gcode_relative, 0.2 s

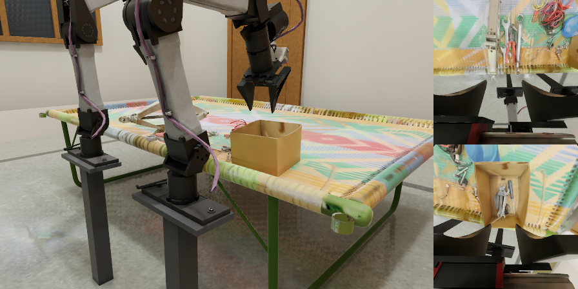R 278 -219 180, 47 11 -88, 21 -98 -1, 60. L 273 271 300, 46 -2 -89, -2 -100 1, 87. Camera -369 -711 283, 68 69 -25, 71 -70 0

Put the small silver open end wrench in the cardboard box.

T1 G91 G1 X-1.5 Y-0.7 Z-4.9 A-0.3 B0.9 C-0.2 S60.3
